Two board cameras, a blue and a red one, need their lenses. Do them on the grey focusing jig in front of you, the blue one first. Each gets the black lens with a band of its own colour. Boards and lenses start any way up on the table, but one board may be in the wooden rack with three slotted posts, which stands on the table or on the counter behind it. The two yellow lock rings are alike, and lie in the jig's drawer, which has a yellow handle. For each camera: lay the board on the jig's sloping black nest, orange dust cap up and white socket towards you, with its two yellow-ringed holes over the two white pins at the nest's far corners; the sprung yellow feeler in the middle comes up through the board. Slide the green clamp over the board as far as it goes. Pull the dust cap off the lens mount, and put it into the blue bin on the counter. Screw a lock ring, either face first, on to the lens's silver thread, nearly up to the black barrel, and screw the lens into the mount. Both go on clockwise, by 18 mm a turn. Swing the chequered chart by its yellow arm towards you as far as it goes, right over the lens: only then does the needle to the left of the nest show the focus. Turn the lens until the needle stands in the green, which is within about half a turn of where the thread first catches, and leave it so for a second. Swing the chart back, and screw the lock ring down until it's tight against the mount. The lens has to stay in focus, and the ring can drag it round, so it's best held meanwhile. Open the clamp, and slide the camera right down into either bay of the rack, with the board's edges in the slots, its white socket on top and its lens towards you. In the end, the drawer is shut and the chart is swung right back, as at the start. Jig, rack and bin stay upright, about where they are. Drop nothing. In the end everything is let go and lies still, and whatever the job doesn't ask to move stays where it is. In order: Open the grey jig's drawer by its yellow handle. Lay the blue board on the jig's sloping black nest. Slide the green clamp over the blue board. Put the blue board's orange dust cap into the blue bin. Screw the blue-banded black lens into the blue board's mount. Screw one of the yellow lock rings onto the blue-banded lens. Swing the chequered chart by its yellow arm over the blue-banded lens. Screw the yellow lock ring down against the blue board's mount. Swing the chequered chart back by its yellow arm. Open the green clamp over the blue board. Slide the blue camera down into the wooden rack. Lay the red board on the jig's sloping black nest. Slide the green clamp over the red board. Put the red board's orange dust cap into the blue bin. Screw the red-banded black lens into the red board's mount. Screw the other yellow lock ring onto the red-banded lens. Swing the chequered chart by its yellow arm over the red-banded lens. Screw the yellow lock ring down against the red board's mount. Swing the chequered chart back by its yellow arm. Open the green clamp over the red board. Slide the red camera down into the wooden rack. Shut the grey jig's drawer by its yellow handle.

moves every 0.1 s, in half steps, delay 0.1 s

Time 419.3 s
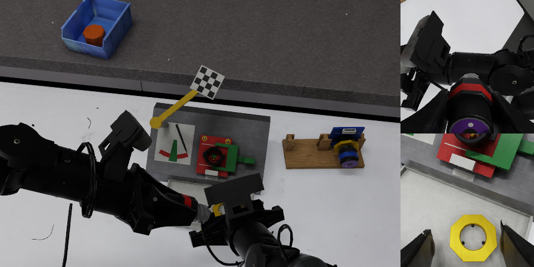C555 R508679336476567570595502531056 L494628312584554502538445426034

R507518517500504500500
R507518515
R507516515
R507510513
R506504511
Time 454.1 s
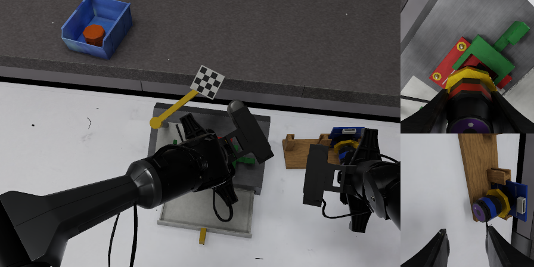C555 R564662342510584554515445582031 L505659353509580560550548428034

L500502500508572553490
L500504500508572553490
L500504500508570553490
L500504500508570553490
L500502500508570553490
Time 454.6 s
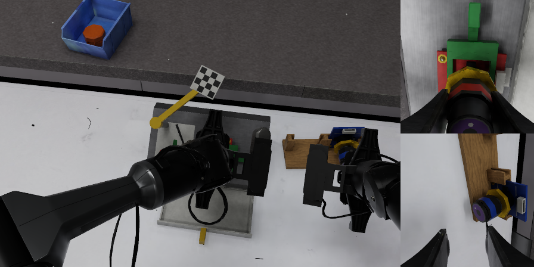C555 R564662342510584554515445582031 L506660353511580559482560422034

L500502500508570553490
L500502500508570553490
L500502500508570553490
L500502500508572553490
L500502500508572553490
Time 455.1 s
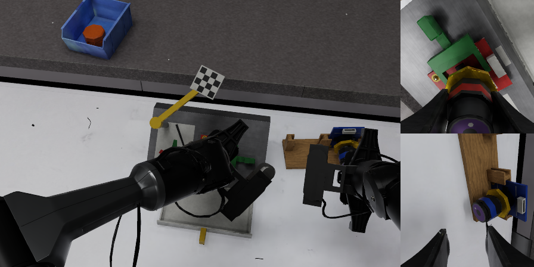C555 R564662342510584554515445582031 L506661352512580558427547450034

L500502500508572553490
L500504500508572551490
L500504500508572551490
L500502500505548536490
L500502500501524518490
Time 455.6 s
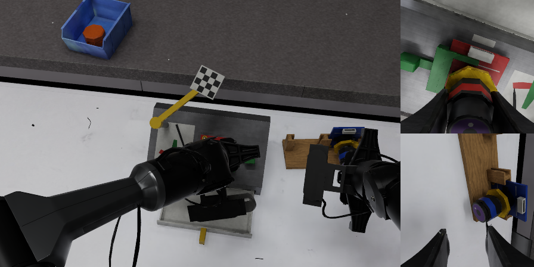C555 R564662342510584554515445582031 L506662352512582556401516498034

L500502500499506504490
hold
hold
hold
L500500500498498498522
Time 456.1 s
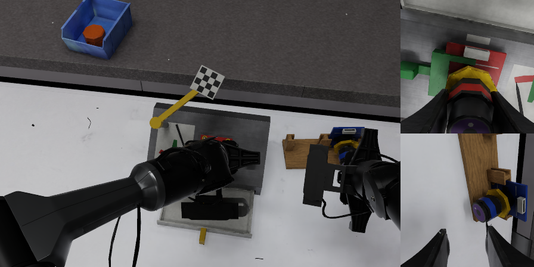C555 R564662342510584554515445582031 L506662352512582556401511505034

L500500500498498498522
L500502498498498498519
L502496491
L506492489
L504492489
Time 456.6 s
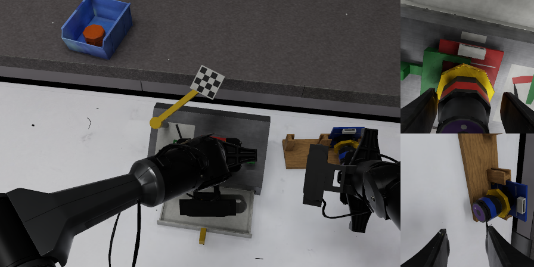C555 R564662342510584554515445582031 L505663354511582556401511504055

L504492489
L498488480498500502500
L492482471497498505500
L489470465
L487462462
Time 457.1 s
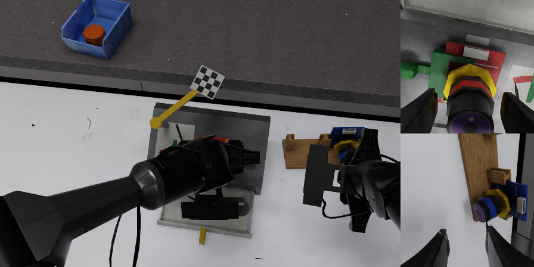C555 R564662342510584554515445582031 L506661351511583555401511504055

L485458462
L485454464500500502500
L488460470
L492466477500502500500
L492484487496466476500
